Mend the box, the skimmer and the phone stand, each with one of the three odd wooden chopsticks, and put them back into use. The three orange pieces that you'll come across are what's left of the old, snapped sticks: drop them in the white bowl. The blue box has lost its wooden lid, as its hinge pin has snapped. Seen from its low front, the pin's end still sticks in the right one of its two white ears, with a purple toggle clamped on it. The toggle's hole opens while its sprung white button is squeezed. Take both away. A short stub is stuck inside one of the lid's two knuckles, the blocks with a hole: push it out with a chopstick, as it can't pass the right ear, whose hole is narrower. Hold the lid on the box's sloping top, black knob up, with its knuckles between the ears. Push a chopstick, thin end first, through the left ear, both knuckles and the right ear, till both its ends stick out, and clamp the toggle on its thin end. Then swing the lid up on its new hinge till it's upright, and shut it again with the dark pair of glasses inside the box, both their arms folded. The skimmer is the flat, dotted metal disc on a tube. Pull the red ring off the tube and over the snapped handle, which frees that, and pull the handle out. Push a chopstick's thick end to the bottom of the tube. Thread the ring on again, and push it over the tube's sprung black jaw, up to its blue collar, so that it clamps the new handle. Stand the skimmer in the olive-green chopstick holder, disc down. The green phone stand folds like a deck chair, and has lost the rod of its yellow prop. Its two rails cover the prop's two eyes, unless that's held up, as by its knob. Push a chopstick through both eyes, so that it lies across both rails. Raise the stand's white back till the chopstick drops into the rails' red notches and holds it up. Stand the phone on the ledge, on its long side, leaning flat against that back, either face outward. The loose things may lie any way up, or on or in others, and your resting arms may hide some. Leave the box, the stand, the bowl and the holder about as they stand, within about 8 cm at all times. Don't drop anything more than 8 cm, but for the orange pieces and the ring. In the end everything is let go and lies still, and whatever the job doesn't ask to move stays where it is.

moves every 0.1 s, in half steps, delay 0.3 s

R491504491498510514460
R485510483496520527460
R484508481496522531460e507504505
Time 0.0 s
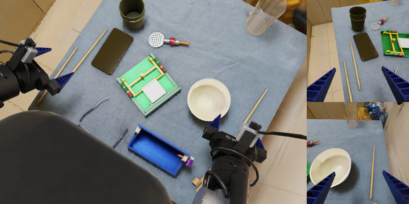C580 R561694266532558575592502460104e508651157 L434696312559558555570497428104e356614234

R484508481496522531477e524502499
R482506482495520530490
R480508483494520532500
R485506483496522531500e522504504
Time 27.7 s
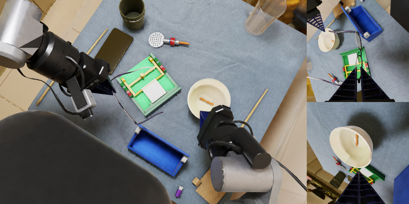C580 R534697271490585551462545419000e537654172 L477680284554580475418544463010e386583306

R467492492503488505500 L535500525518512495491
R464494505505484509500 L540502529521514496491
R469494509504486507500 L539500527519514497491
R483500515503488505500 L532500524517512498491
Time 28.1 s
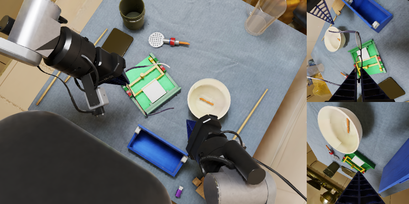C580 R524694266482583552468545416000e536653168 L486680291554582483416551480010e392586309

R487500522503488505500 L526500520514508497491
R493504522502492504500 L521498514511506499491
R493502517502494504500 L515500512509504500491
R494502514500494504500 L514500511508504498491
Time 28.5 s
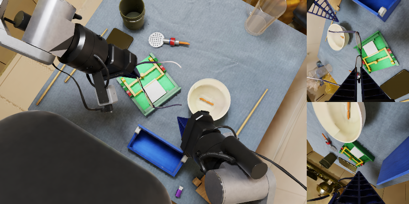C580 R519693270472580552475546415000e538654171 L493681296555583489416554494010e397589312

R497502513 L511500508506504499491
R498502510501496502500e496506513 L508500507
R495502507 L509500509504504500491
R497502508501496502500 L508500507504504500491
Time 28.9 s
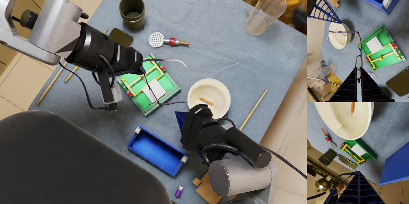C580 R518692273468579552477547414000e539654174 L495681297555583491417555498010e399589313

R498502510 L507500505504504500491
R501502506 L505500504e500510500
L502502504e497510499
hold
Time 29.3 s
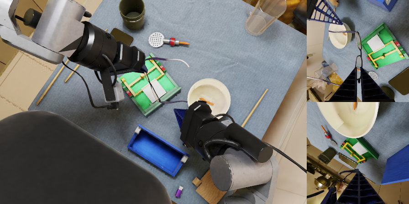C580 R517692275466579552479547414000e539655176 L497680299555583492417555502010e400590313

hold
hold
hold
hold
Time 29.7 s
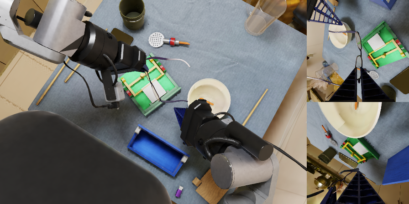C580 R517693275465579551479546414000e539655178 L497681299555583492417555502010e400591313

R494514505497498504500
R488526511496498506500
R488516515
R490504516497500504500
R490490521
R491482522
R485480523
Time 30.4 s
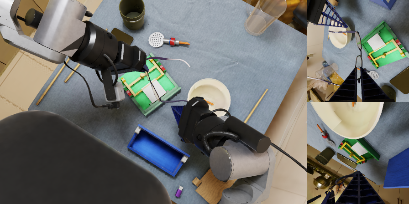C580 R515695278463579549478544413000e538656181 L497681299555583492417555502010e400591313

R481484523
R475490522
R474492520
R479498511e508498512
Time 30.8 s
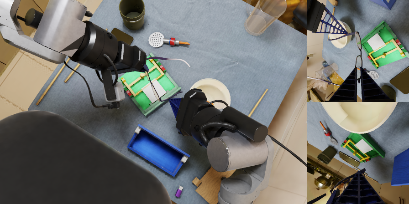C580 R511692283463579549478544413000e539656186 L497681299555583492417555502010e400591313

R483500506e512496505
R493500504
R496500502
R509490491
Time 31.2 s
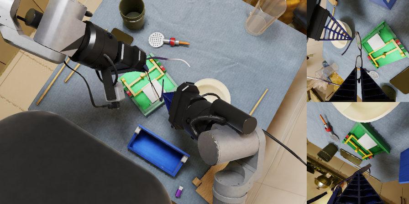C580 R508692285462579549478544413000e539656189 L497681299555583492417555502010e400591313

R519480484
R523472479
R521468476
R512480485
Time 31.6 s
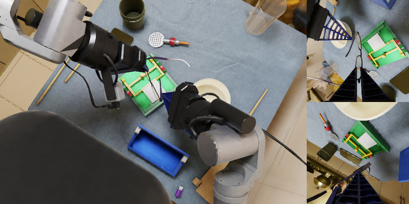C580 R510689284462579549478544413000e541655188 L497681299555583492417555502010e400591313

R504492495
hold
hold
hold
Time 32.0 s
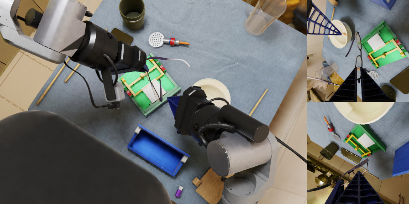C580 R512686281462579549478544413000e543654188 L497681299555583492417555502010e400591313

hold
R490472532509486495500
R476444568517472494500
R471430589521466494500
R474434585520466494500
R474438581520468494500
R473442579518472495500
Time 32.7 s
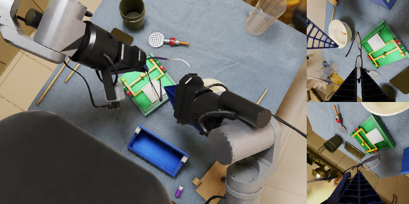C580 R508676292457575550493553415000e546652199 L497681299555583492417555502010e400591313

R476474555510484497500
R482504534504494498500
R491520509
R500518500e513496491
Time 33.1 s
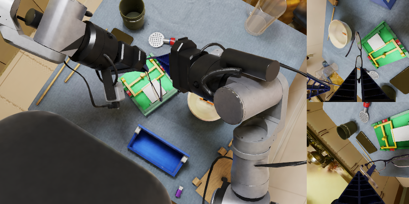C580 R503666307450570550510563423000e548647214 L497681299555583492417555502010e400591313

R510520488e520498478
R514522479
R510522475
R508522476
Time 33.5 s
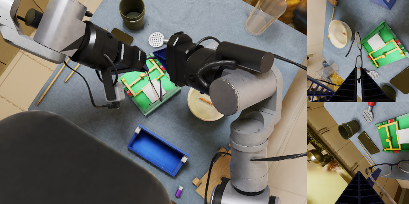C580 R503670307450571550511563423000e549646215 L497681299555583492417555502010e400591313

R502524479
R497526481
R493524486
R490520489
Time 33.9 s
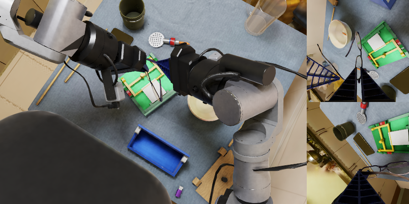C580 R504675302450571550511563423000e550648209 L497681299555583492417555502010e400591313

R489514492
R487510493
R492506497
R496502500
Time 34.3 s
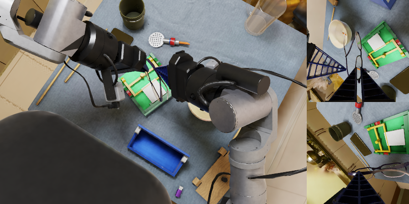C580 R503679300450571550511562423000e549650206 L497681299555583492417555502010e400591313

R508488498
R517474494
R526462489
R528460484
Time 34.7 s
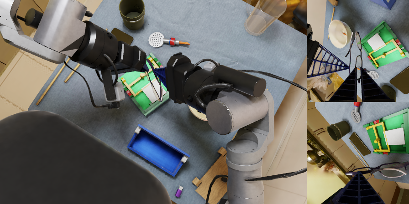C580 R503678299449571549511562422000e550649205 L497681299555583492417555502010e400591313

R518476491
R506492499
hold
hold
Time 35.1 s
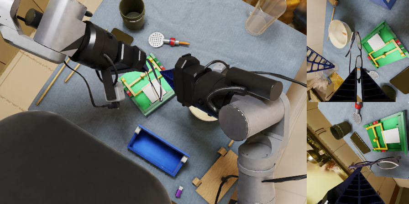C580 R507672296450571550511562423000e552648204 L497681299555583492417555502010e400591313

L500498469485504497491
L499498437470508493491
L496500435467504492491
L495500437467500492491
L496502435466494490491
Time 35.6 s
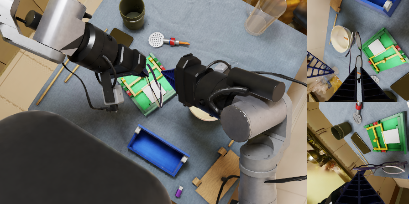C580 R507672296450571550511562423000e552648204 L497680291557580480418558499010e400591313

L496504439467488488491
L494502436468482490491e466546486
L495502437471476492491e453566474
L499502437474474493491
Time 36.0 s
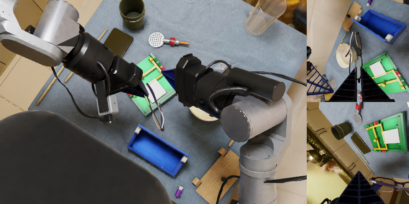C580 R507672296450571550511563423000e552648204 L497680277564568464424562482010e397595311

L498506438475472495491
L498524443479468498491
L497540445480466501491
L497528468486480503491
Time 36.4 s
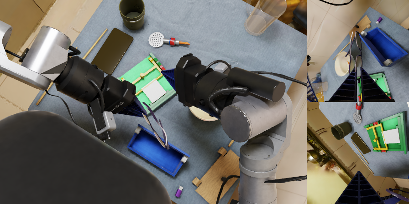C580 R507672296450571550511563423000e552648204 L497682264574558466434559454010e387612302

L496534475491482505491
L500552478492478506491e480572418
L495558469488478506491
L495536487495486503491
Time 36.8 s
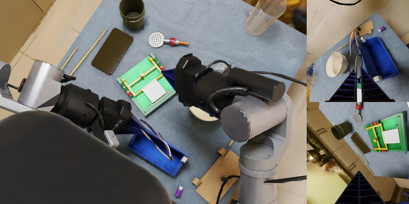C580 R507672296450571550511563423000e552648204 L497689256578556474441553439010e380629288

L496530488496490505491
L499530489496488505491
L497532486496488505491
L497528490496490505491
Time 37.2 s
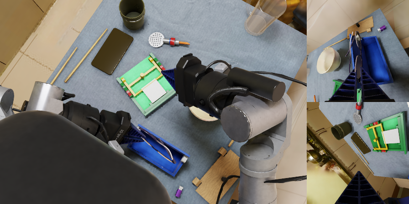C580 R507672296450571550511563423000e552648204 L496696253579557479446549432010e378637277

L496522493496492502491e496518453
L497518495498494501491e494514454
L497516495496494502491
L499514498
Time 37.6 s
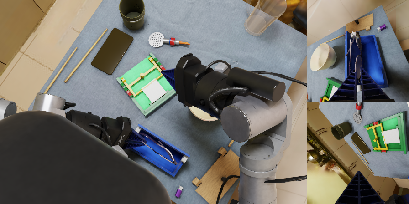C580 R507672296450571550511563423000e552648204 L496701250580558483450546427010e377641268

L497512499499496503491
L498512496e499508467
L498512496498496501491e498508465
L497510499496496502491
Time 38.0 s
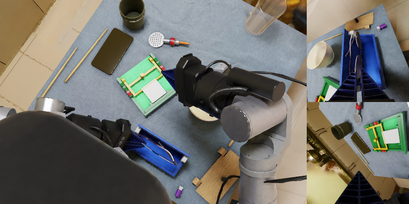C580 R507672296450571550511563423000e552648204 L496703249580558484452545425010e377643262

L497506499
hold
hold
hold
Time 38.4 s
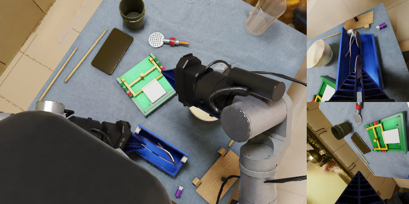C580 R507672296450571550511563423000e552648204 L496705249579559484453544423010e377644259

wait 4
R494500505492512506535 L500516500
R487498509484526513535 L500534500
R482498509481530516525 L497542499
R480500506481530516506 L497540499e507510487
R482506505481530516500 L499538498e509510487
R480510506481530516500 L499538503
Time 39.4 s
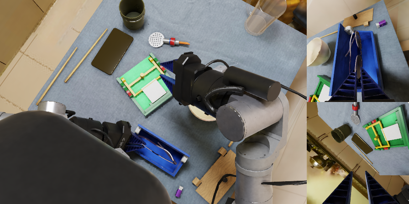C580 R505671298452571551495555417034e549649205 L496710249580559485453543423010e378645259

R481524507481530516500 L498536501
R481532507481530516500 L493542504
R480552506480532517500e480512488 L499520498500500500514
R480566506480532517500e485510483 L498510496500500500511
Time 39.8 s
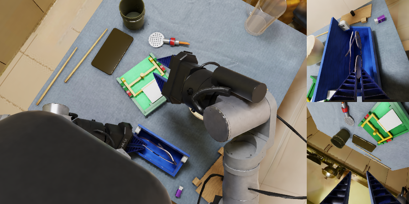C580 R501674300456573552466540415034e544652205 L496718249580559485453544423010e380647258

R485576501480526514500 L495510498501500502509
R486576503484522513500 L492510497500500504508
R489572501486520512500 L492512497500502504508
R489574501486520512500e492504488 L481502503502502504508
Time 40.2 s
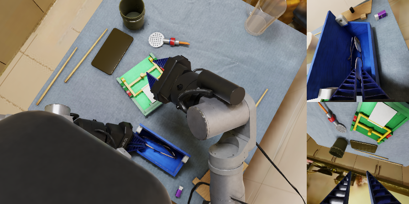C580 R498686302458575552445525420034e539655203 L497718249581557485455544423012e380647258

R487576502486522512500e498502492 L470492507502502504508
R488580499485520510500 L463488512502500504505
R492548497490512507500 L479492506
R493548499490512507500 L482484509
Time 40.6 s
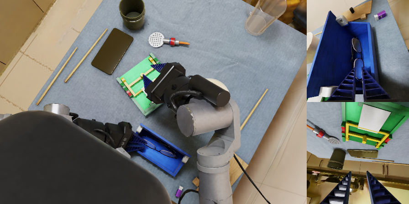C580 R496699303460576552433514427034e535657201 L494717250580558485454544423018e379646259

R491562505487518509500e499500507 L473474514
R488580499483522511500e499498507 L469470518
R495548498491512505500 L484480508
R496518497 L471486513497492499506
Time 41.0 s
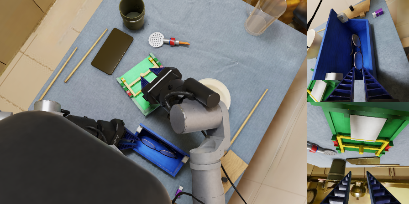C580 R494712304461577550423503436034e532657201 L488714253579559485453544423019e374641261

L452486520495484498506
Re527492504 L436496524492474497500
Re534488505 L433504523489468497500
R501504497 L428514521487466497500
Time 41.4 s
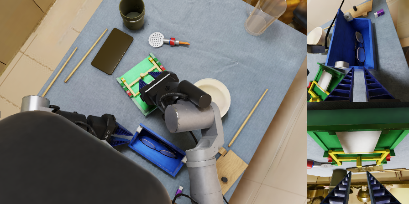C580 R494716304461578549421500438034e534657202 L481710256582557491461542418024e368634258

L429514523489464497500
L429516523490464498500
Re526490507 L429516523488464499500
Re529488508 L429512523487464497500
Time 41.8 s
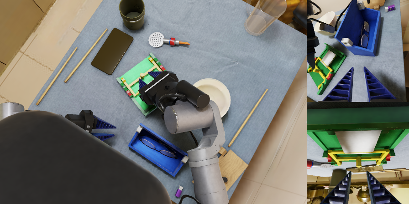C580 R493716304461578549421500438034e536656203 L469711261584554505481537409025e362628250

L428512521489464497500
L430514520489464497500
L430514522487464497500e493480490
L430514522487464497500e493482499
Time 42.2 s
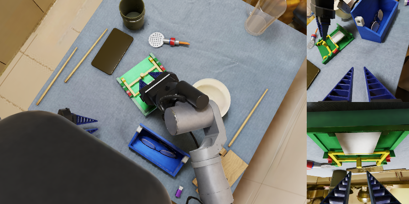C580 R494716304462578549421500438034e539655203 L453714267581553525511529405025e358621241

L432514517490466498500
Re519492506 L429514516490466498500
Re519490506 L430512520489466497500
L430512522489466497500
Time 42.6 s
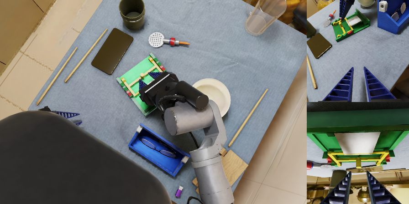C580 R494716304461578549421500438034e540655203 L441716271575553540533521408025e357618237

L432512521489464497500
L432512521489464497500
L430512522489466497500e497490499
L436510519489468497500e496492502
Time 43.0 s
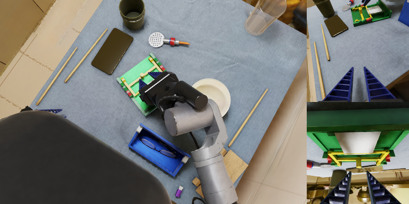C580 R494716304461578549421500438034e541654204 L425718277563555555560511421025e357616234

L448508513490474498500
Re514492506 L459506512493480499500
Re514492506 L479504506497490499500
L482504505497490499500
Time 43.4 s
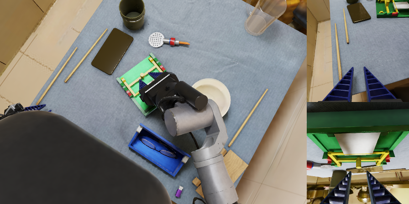C580 R494716304461578549421500438034e542654204 L414720280552558563575505434025e357615232

L479504506497488499500
L479502506497490499500
L482502505497492499500
L486502503497494499500
